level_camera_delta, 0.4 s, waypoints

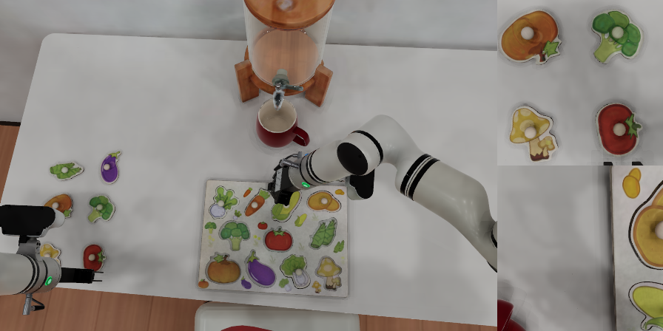R 8 820 193, -39 92 5, -13 0 -99, 0. L -372 797 13, 0 100 0, 100 0 -5, 22. Camera 836, -5 96 28, 100 5 0

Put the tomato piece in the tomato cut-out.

R500500500 L502514535500500500506
